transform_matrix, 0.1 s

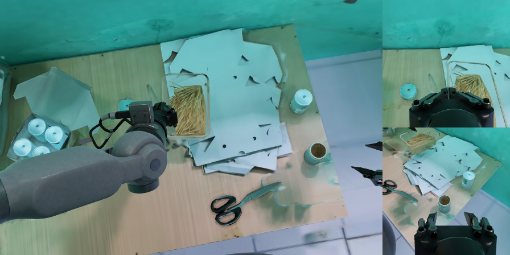R 368 -334 141, 45 46 -77, 71 -70 0, 59. L 566 84 100, 62 -17 -76, -10 -99 14, 2. Camera 170 70 1128, 30 -4 -95, -14 -99 0
right matrix: 0.536 0.712 0.454 0.368 0.546 -0.702 0.457 -0.334 0.644 0.003 -0.765 0.141; gripper: 0.059
left matrix: 0.777 -0.095 0.622 0.566 0.013 -0.986 -0.167 0.084 0.629 0.138 -0.765 0.100; gripper: 0.002

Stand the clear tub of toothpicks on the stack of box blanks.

right matrix: 0.536 0.712 0.453 0.368 0.546 -0.702 0.457 -0.334 0.644 0.002 -0.765 0.141; gripper: 0.060
left matrix: 0.770 -0.051 0.636 0.595 0.049 -0.989 -0.139 0.060 0.637 0.138 -0.759 0.101; gripper: 0.000
